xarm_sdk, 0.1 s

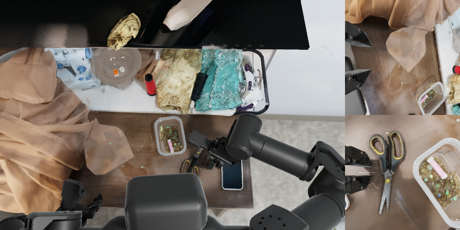R 332 -147 17, 9 20 -98, 90 -44 -1, 18. L 170 254 154, 56 -14 -82, -25 -97 0, 48. Camera -8 -29 1223, 40 2 -91, 1 -100 -1
right.set_servo_cartesian([332.2, -146.7, 17.3, -179.4, -12.7, 63.8])
right.set_gripper_position(143)
left.set_servo_cartesian([170.0, 253.9, 154.3, -179.7, -35.2, -14.8])
left.set_gripper_position(378)

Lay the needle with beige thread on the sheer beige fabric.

right.set_servo_cartesian([333.7, -149.4, 10.9, -179.8, -12.3, 63.8])
right.set_gripper_position(138)
left.set_gripper_position(381)
